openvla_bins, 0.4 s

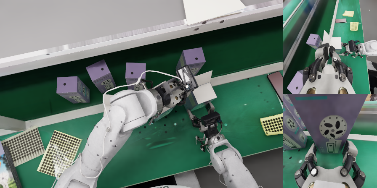R 249 54 877, -35 -85 39, 93 -35 9, 88. L 162 -23 661, 81 -28 51, 40 90 -15, 0. Camera 921, 0 -25 -97

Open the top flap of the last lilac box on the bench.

132 136 123 128 128 128 212 86 143 112 125 137 107 0
